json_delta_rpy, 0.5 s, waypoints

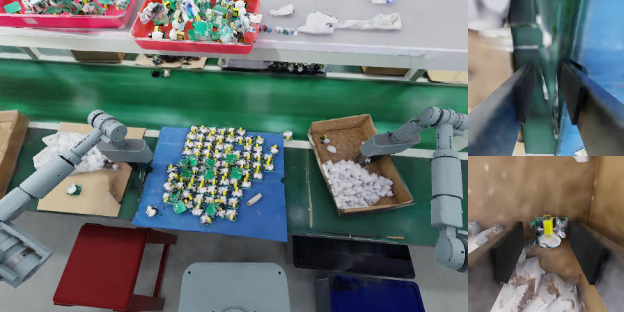R 635 -528 26, 10 1 -100, 12 -99 0, 52. L 595 369 24, 1 0 -100, -4 -100 0, 29. Base. Head 0 62. Camera 220 -2 815, 47 0 -88, 0 -100 0

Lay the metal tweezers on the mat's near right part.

{"right": {"position": {"x": 0.1, "y": 0.0, "z": 0.1}, "rotation": {"roll": 0.0, "pitch": 0.1, "yaw": 0.0}, "grip": 0.59}, "left": {"position": {"x": 0.5, "y": -1.8, "z": -5.8}, "rotation": {"roll": -0.1, "pitch": -0.1, "yaw": 0.0}}}
